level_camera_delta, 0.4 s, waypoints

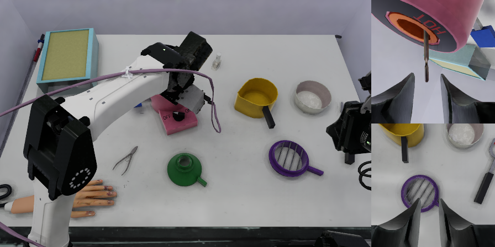R 331 507 287, -9 57 82, 99 0 11, 21. L -79 571 490, -20 79 58, -55 40 -74, 32. Camera 727, 0 86 51, 100 -1 0

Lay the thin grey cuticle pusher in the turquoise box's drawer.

R500500500500500500501 L498509509502499498499
